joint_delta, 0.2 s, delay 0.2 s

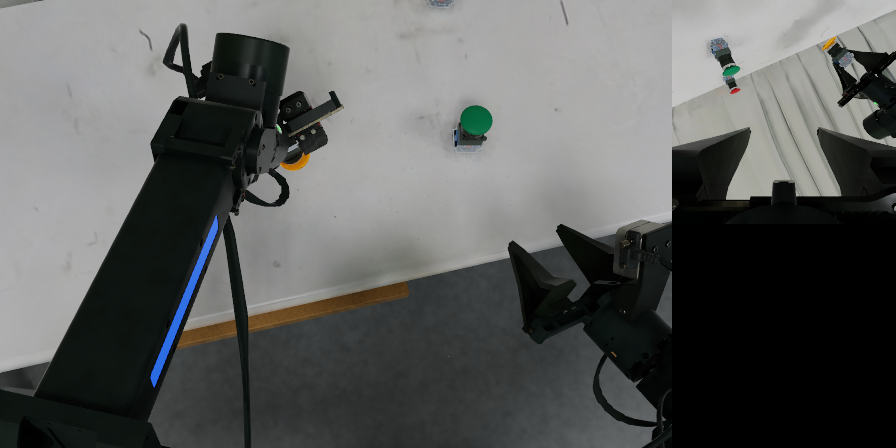R joints -1 54 11 25 -23 20, 303 -190 210, 89 36 -29, -21 87 44, 71. L joints -22 125 103 -43 1 -38, 482 48 154, 39 -19 -90, -21 93 -29, 42. Camera 172 40 817, 30 -5 -95, -18 -98 0

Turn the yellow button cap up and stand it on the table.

R520689579574377610499 L525347250728629415458
